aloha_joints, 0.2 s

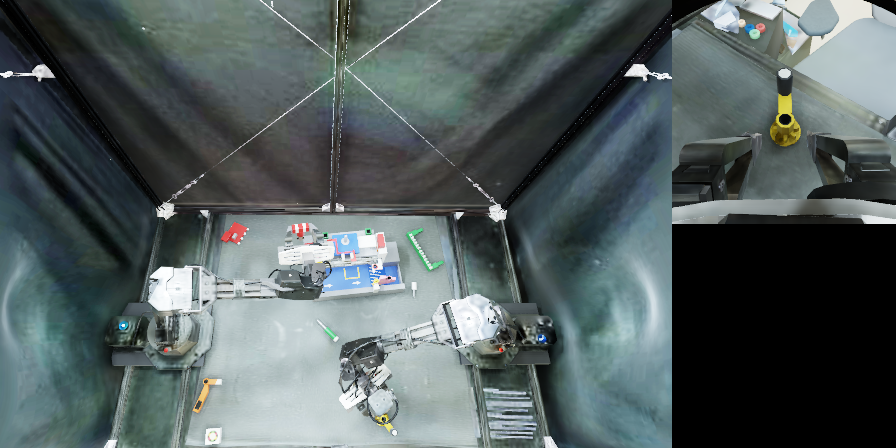R joints 11 27 6 41 81 -130, -207 -122 59, -57 -42 -71, -58 81 -1, 39. L joints 9 18 5 67 86 76, 261 97 229, 90 22 -39, 18 -97 -13, 48. Camera -204 28 1219, 43 -3 -90, -1 -100 3
[0.148, 0.308, 0.079, 1.166, 1.507, 1.321, 0.78, 0.183, 0.478, 0.099, 0.711, 1.411, -2.267, 0.63]

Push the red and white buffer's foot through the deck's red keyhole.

[0.059, 0.310, 0.129, 1.312, 1.498, 1.133, 0.06, 0.183, 0.478, 0.099, 0.711, 1.411, -2.267, 0.65]
